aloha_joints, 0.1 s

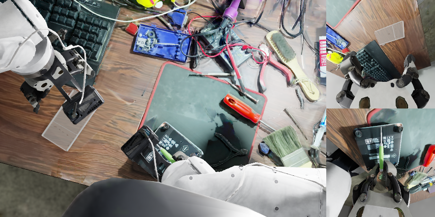R joints -11 -67 -18 -121 -30 45 75, 246 -13 62, 21 9 -97, 85 -50 14, 10. L joints -36 -35 50 -111 64 -55 -7, 335 256 142, -8 -15 -99, -82 57 -2, 119. Camera 184 5 1008, 18 5 -98, 26 -97 0
[-0.620, -0.603, 0.881, -1.945, 1.124, -0.951, -0.126, 0.99, -0.192, -1.166, -0.307, -2.108, -0.532, 0.793, 1.310, 0.09]

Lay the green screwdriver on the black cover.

[-0.620, -0.603, 0.881, -1.945, 1.124, -0.951, -0.126, 1.00, -0.188, -1.177, -0.329, -2.092, -0.513, 0.800, 1.277, 0.00]
